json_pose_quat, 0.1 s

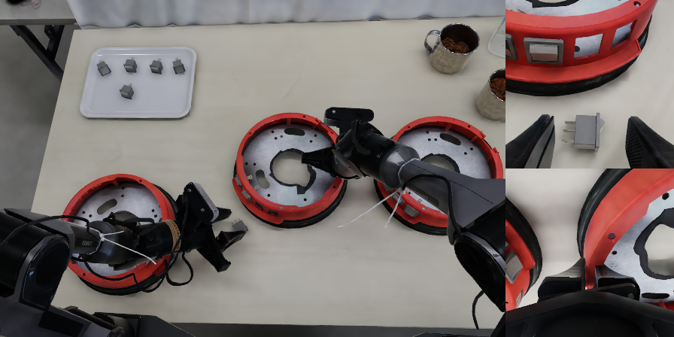R 338 -104 63, 27 -2 -96, 5 100 0, 8. L 214 108 52, 37 -65 -67, -80 -59 13, 48. Camera 0 1 853, 38 8 -92, 6 -100 -7
{"right": {"position": [0.338, -0.104, 0.063], "rotation": [0.136, 0.027, 0.990, -0.004], "gripper": 0.008}, "left": {"position": [0.214, 0.108, 0.052], "rotation": [0.234, 0.827, -0.388, 0.333], "gripper": 0.048}}

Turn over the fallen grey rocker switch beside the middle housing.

{"right": {"position": [0.331, -0.105, 0.054], "rotation": [0.123, 0.021, 0.992, -0.011], "gripper": 0.000}, "left": {"position": [0.220, 0.100, 0.042], "rotation": [0.239, 0.817, -0.401, 0.339], "gripper": 0.054}}
